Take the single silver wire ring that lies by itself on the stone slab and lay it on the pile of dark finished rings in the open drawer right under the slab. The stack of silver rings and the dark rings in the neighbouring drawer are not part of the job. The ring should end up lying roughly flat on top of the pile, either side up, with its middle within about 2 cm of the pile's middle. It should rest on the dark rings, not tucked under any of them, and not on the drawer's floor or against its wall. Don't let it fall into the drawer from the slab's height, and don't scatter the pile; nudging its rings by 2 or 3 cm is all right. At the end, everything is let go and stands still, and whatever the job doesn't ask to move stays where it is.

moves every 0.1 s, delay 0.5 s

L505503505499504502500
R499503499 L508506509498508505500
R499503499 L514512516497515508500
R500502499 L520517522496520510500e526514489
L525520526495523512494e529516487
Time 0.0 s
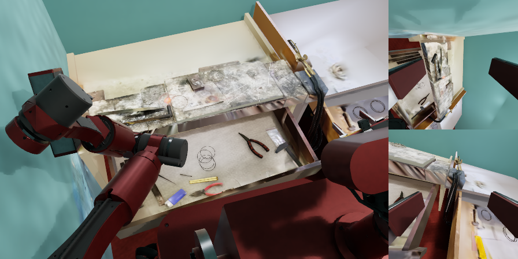C557 R630706398475534591591476534092e687706267 L430638361480566572483425564092e473656339

L529523530495526514494
L529524531494528515500
L528523530494527514500
L529524530494527514495
L529524530494528515495
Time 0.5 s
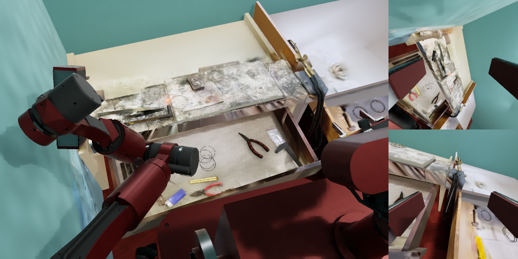C557 R630706398475534591591476534092e687706268 L440646372493568573520429568088e479662335

L528524530494528515495
L528524530494527514500
L528524530494527515500
L527524530495528515500
L527524531495528515495
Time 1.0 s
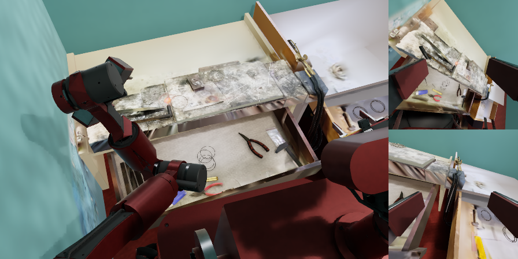C557 R630706398475534591591476534092e687706268 L456658389510576564570449549083e481671330

L526525530494527515495
L525525528494527515500
L524527529494527515500
L522530527495526514500
L520532525495526514500
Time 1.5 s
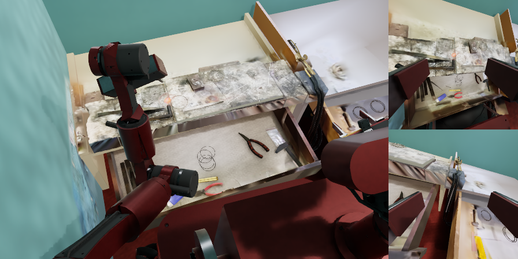C557 R630706398475534591591476534092e687706268 L471670403518584550595473512078e476673330

L515537520497514509500
L511539516499502502500
L505534508
L500526502
L498517500
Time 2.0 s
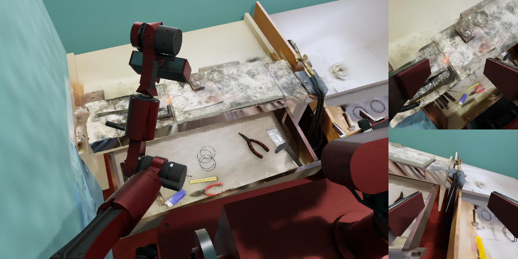C557 R630706398475534591591476534092e687706268 L486687420515593533592499461077e470669334

L497512499
L496508500
L497506500
L497503500
L497501500
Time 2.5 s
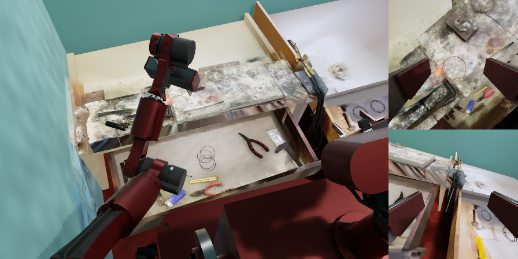C557 R630706398475534591591476534092e687706268 L489701423515594532592498461077e470671333

L497500500
L497501500
L497501500
L498500500
hold
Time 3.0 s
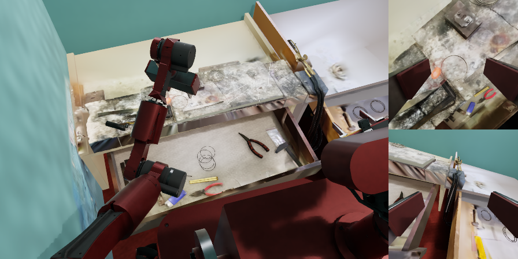C557 R630706398475534591591476534092e687706268 L489702423515594532592498461077e470672332

hold
L500506502500502500495
L501512503500504500495
L500508502
L500508502500502500500
L501512502500503500500
L501514502500503500500
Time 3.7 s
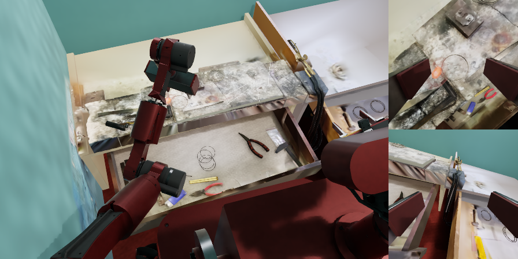C557 R630706398475534591591476534092e687706268 L488704423515594531591499459074e469672332

L501509501
L500507500
L500509500
L500508500
L500507500
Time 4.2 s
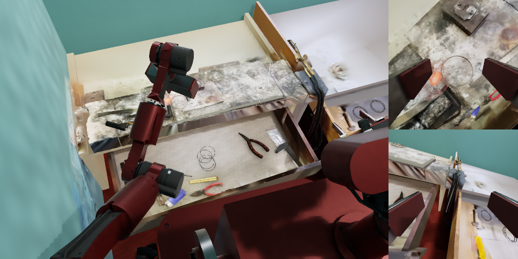C557 R630706398475534591591476534092e687706268 L488709425516594531589499455073e468673332

L500505500
L500503500
L500502500500500500490
L500502500500500500490
L500502500500500500484
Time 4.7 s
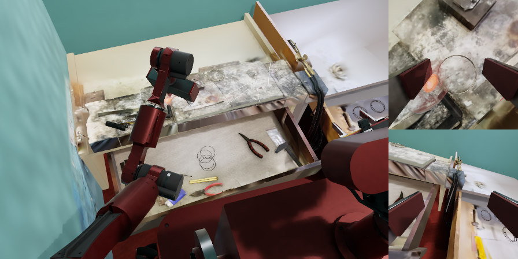C557 R630706398475534591591476534092e687706268 L489713425517594531589499455073e468674331

L500501500500500501486
L500500500500500500491
L500500500500500500491
L500500500500500500491
L500495500
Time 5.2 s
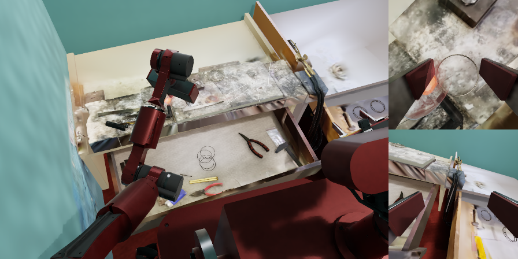C557 R630706398475534591591476534092e687706268 L488714425516594531589499455060e468675330

L500490500
L500487500
L500485500
L500485500
L500487500
L499488498
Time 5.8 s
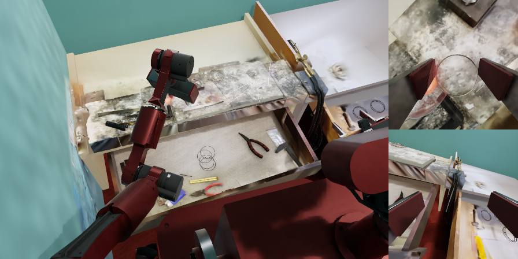C557 R630706398475534591591476534092e687706268 L488712424516594530589500454060e468674331

L498487496
L499491497
L500497499
hold
hold
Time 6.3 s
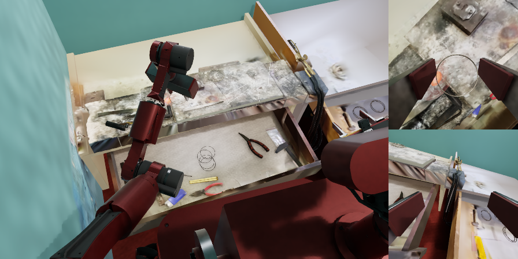C557 R630706398475534591591476534092e687706268 L488706424516594530589500454060e468672332

hold
L503499493500498500490
L507499486500496500490
L513501474500493500490
L518500466500491500490
L522501459499489500490
L524500455500487500490
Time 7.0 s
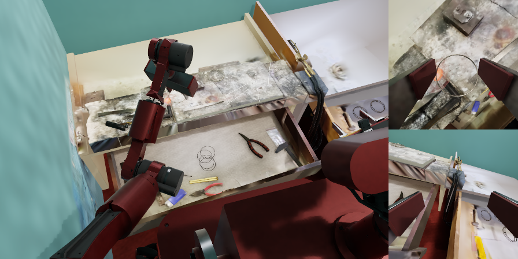C557 R630706398475534591591476534092e687706268 L489703422516594531590499456060e471674330

L527509454500486500490
L527518456499486500490
L523534470499487500490
L519546483500487500490
L513552493500487500490
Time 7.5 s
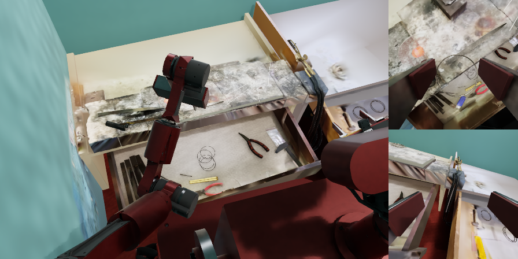C557 R630706398475534591591476534092e687706268 L499703402509594534597500476060e482685319

L510553501500487500490
L508553503499491500490
L508554503500496500490
L507547503
L506540503
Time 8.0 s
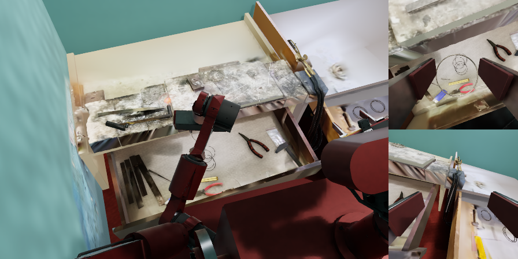C557 R630706398475534591591476534092e687706268 L509723392500594535600499502060e492696304

L504528503
L502519502
L501509501
L500502500
hold
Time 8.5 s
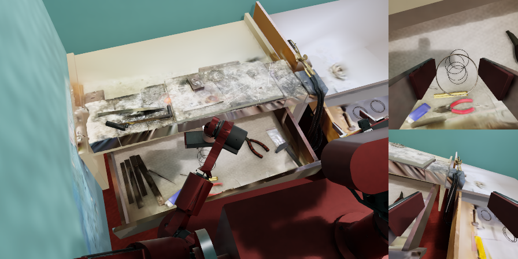C557 R630706398475534591591476534092e687706268 L513746394498594535600499508060e492701297

hold
L500506501
L501512503
L500519504
L500523505
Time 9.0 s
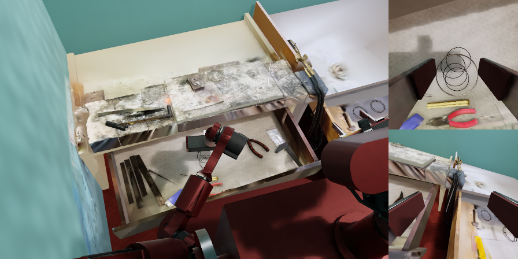C557 R630706398475534591591476534092e687706268 L514751394498594535600499508060e491701297

L500518503
L500512501
L500508500
L500506500
L500503500
hold
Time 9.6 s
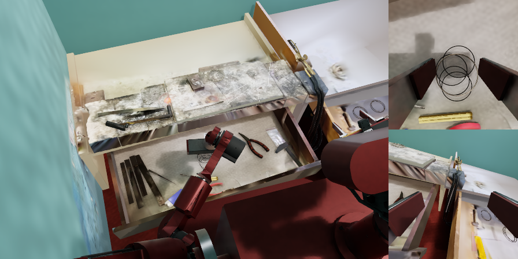C557 R630706398475534591591476534092e687706268 L514761396498594535600499508060e490702297

hold
hold
L500500500500500500514
L499500500499500500513
hold
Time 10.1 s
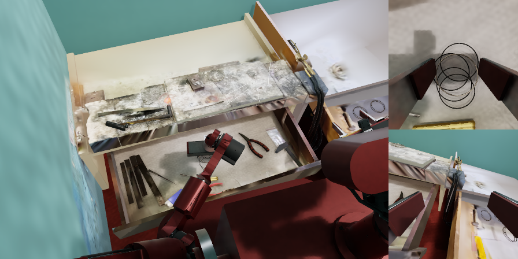C557 R630706398475534591591476534092e687706268 L514762396498594535600499508060e489702297

hold
hold
hold
L500492500
L500484499
L502470496
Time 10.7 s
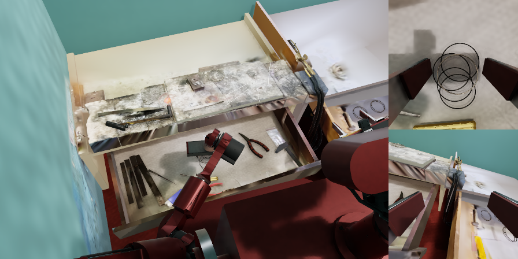C557 R630706398475534591591476534092e687706268 L514763396498594534600499509074e490701297

L503458493
L503457488
L504457485
L504467487
L504477490
L502488495
L501497499
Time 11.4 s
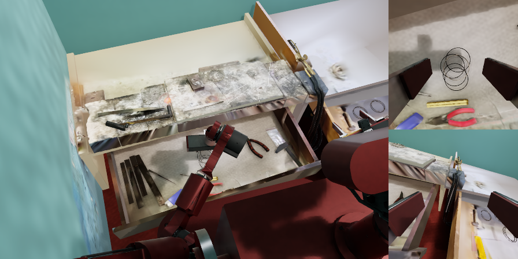C557 R630706398475534591591476534092e687706268 L514746393498594534600499509074e493700297

hold
hold
hold
hold
hold
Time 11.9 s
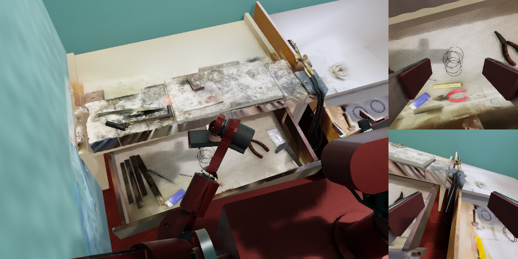C557 R630706398475534591591476534092e687706268 L516735389498594534600499509074e496699297

hold
hold
hold
hold
hold
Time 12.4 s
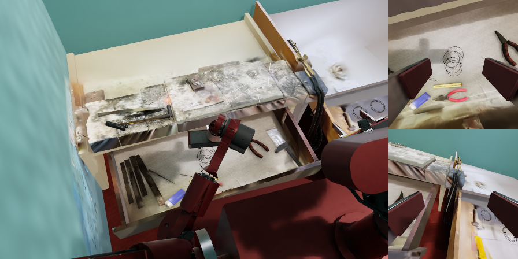C557 R630706398475534591591476534092e687706268 L516735389498594534600499509074e496699297

hold
hold
hold
hold
hold
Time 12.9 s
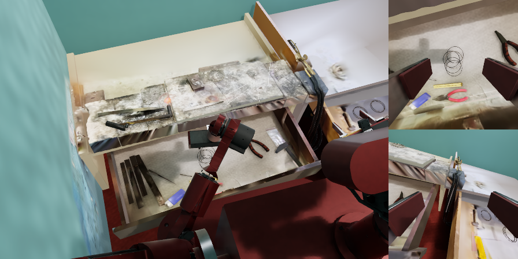C557 R630706398475534591591476534092e687706268 L516735389498594534600499509074e496699297

done
